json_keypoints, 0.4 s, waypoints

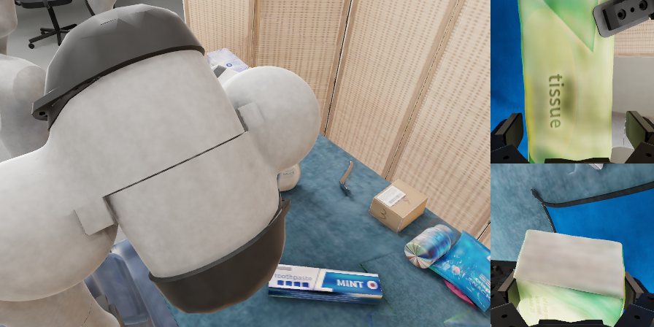R 423 25 147, -17 60 -78, -27 -79 -55, 77. L 363 94 149, -31 -87 -39, -13 -37 92, 85. Camera 140 -627 698, 37 66 -65, 87 -49 0
{"right": {"points": [443.7, -47.8, 240.1, 436.2, 63.0, 173.6, 410.0, -13.6, 119.9]}, "left": {"points": [399.9, 197.8, 195.9, 355.7, 74.6, 197.2, 369.5, 113.1, 100.9]}}

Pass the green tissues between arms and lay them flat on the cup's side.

{"right": {"points": [442.9, -48.5, 240.3, 429.7, 46.0, 162.3, 414.5, 1.1, 131.1]}, "left": {"points": [399.2, 183.7, 184.6, 354.5, 60.7, 187.9, 369.3, 97.2, 91.0]}}
